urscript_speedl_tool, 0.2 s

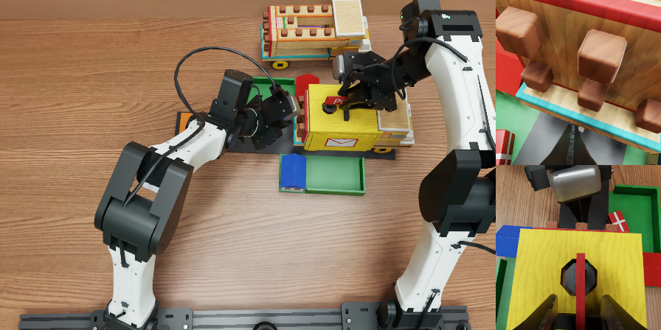R 194 719 397, -61 79 0, -1 0 100, 31. L 91 837 401, 78 57 26, 32 0 -95, 0. Camera 908, 1 94 34, 100 -1 0

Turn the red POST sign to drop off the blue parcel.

speedl(in_tool([0.001, 0.002, -0.003, 0.00, 0.00, 0.00]), a=5) # right
rq_move(172) # right
speedl(in_tool([0.000, 0.000, 0.000, 0.00, 0.00, 0.00]), a=5) # left
rq_move(255) # left
